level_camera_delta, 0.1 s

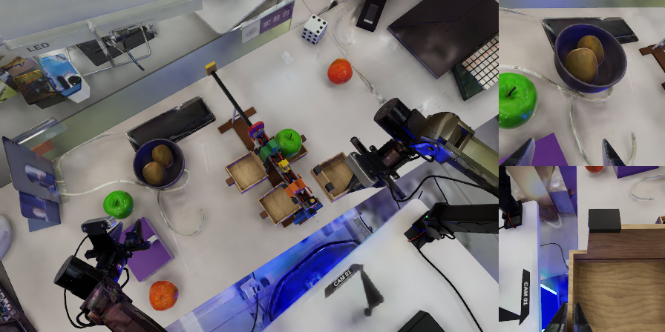R 237 802 139, -61 62 -50, -49 20 85, 3. L -289 899 67, 7 60 80, 95 -29 13, 49. Camera 1062, 1 97 23, 100 -1 0

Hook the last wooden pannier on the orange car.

R505533513509496491497 L469517507492497505508
